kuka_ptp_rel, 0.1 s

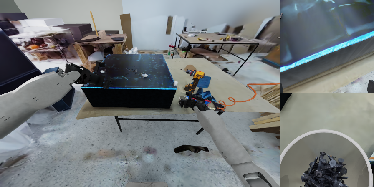R joints -11 -32 10 88 -31 -39 3, 707 -346 -191, 80 14 -58, 17 -99 0, 70. L joints 57 72 -52 -115 98 52 -22, 620 281 110, 65 -30 -70, -42 -91 -1, 89. Torso joints -52. Base. Head 0 43. Camera 157 62 449, 72 0 -69, -1 -100 -1

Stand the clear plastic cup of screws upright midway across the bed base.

R: PTP_REL {A1 -0.25, A2 0.00, A3 0.20, A4 -0.35, A5 0.08, A6 0.26, A7 0.11}
R: GRIP(69.1)
L: GRIP(89.2)
